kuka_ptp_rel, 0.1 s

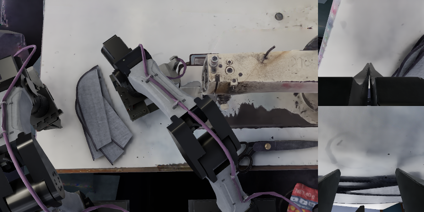R joints 37 123 90 -58 -1 101, 301 86 18, -2 0 -100, -90 -44 1, 87. L joints 23 99 58 -48 7 -7, 243 271 24, 6 -10 -99, 50 -86 12, 0. Camera 45 3 1059, 23 0 -97, -1 -100 0

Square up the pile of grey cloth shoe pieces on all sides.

R: PTP_REL {A1 0.16, A2 0.88, A3 0.91, A4 -0.05, A5 0.15, A6 0.10}
L: PTP_REL {A1 -0.92, A2 0.66, A3 0.26, A4 0.33, A5 -0.01, A6 -0.94}
